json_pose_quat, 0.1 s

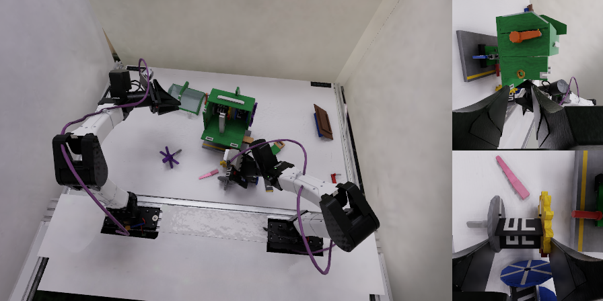R 201 -62 58, 17 76 -63, 99 -12 11, 69. L 378 177 228, 47 -83 -28, -8 -36 93, 33. Camera -161 -50 922, 47 3 -88, 10 -99 2
{"right": {"position": [0.201, -0.062, 0.058], "rotation": [0.245, -0.661, -0.615, -0.355], "gripper": 0.069}, "left": {"position": [0.378, 0.177, 0.228], "rotation": [0.555, 0.794, 0.104, 0.225], "gripper": 0.033}}

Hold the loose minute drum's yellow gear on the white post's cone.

{"right": {"gripper": 0.034}, "left": {"gripper": 0.034}}
